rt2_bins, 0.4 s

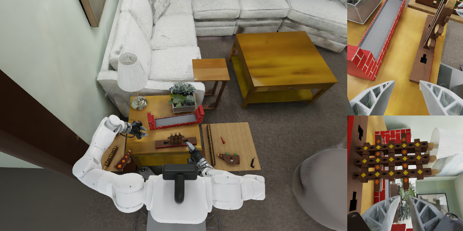R 387 -90 125, 85 52 -3, 7 -5 100, 19. L 455 224 170, 16 -62 -77, -92 -38 11, 35. Camera -98 8 1389, 50 1 -87, 0 -100 -1

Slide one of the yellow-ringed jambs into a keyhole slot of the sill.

0 133 110 132 146 163 119 212 128 170 125 151 143 158 170
